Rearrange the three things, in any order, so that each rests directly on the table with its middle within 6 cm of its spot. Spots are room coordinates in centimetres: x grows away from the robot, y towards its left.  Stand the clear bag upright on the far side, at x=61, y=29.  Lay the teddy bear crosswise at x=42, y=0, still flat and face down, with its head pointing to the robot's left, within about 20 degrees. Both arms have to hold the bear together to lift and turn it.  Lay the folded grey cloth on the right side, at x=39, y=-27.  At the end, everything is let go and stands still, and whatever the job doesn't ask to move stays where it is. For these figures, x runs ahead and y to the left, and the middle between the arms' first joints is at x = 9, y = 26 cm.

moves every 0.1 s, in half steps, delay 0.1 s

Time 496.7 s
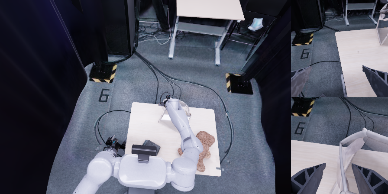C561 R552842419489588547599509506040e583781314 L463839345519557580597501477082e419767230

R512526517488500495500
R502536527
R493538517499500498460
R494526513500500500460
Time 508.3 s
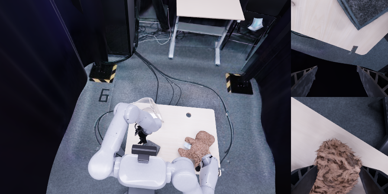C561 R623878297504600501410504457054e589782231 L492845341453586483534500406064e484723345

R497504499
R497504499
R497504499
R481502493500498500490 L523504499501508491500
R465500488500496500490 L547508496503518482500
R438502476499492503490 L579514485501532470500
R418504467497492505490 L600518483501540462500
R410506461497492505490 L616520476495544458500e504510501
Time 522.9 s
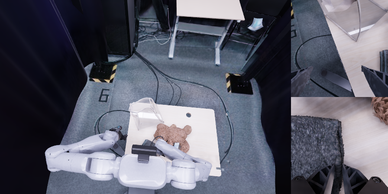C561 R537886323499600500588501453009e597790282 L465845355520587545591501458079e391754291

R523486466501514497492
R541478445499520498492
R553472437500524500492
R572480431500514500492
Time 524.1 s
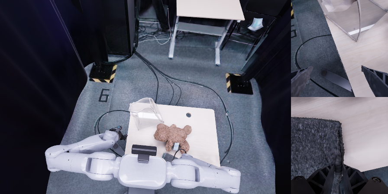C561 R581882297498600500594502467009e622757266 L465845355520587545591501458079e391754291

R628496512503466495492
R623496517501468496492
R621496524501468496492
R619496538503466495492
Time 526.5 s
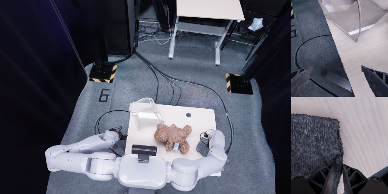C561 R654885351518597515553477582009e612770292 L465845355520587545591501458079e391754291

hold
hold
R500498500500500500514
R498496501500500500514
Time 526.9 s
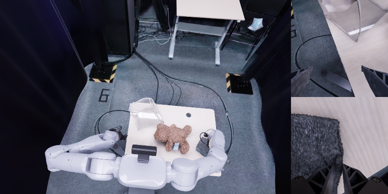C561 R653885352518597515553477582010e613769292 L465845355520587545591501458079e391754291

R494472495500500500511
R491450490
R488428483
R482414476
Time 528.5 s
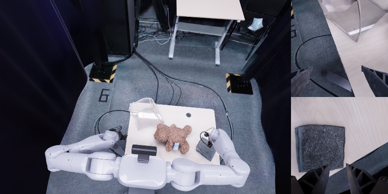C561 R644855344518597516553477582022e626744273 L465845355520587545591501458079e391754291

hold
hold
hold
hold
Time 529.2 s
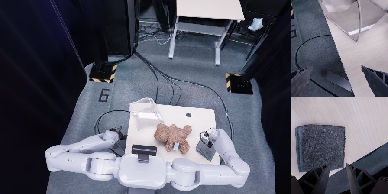C561 R644855344518597515553477582022e626744273 L465845355520587545591501458079e391754291

done
